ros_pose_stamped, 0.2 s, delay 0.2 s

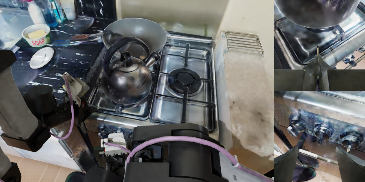R 200 92 -90, 97 17 -20, 17 -98 -1, 68. L 299 172 -10, 69 -63 -35, -67 -74 0, 1. Camera -77 -4 549, 63 4 -77, 4 -100 -2
right_pose: {position: {x: 0.2001, y: 0.0922, z: -0.0899}, orientation: {x: -0.771, y: -0.063, z: -0.631, w: 0.061}}
right_gripper: {position: 0.0684}
left_pose: {position: {x: 0.2991, y: 0.1722, z: -0.0101}, orientation: {x: 0.766, y: -0.296, z: 0.532, w: 0.208}}
left_gripper: {position: 0.0009}

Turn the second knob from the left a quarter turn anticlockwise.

right_pose: {position: {x: 0.2083, y: 0.0928, z: -0.0994}, orientation: {x: -0.764, y: -0.037, z: -0.644, w: 0.034}}
right_gripper: {position: 0.0341}
left_pose: {position: {x: 0.3131, y: 0.1590, z: -0.0132}, orientation: {x: 0.762, y: -0.295, z: 0.538, w: 0.208}}
left_gripper: {position: 0.0000}
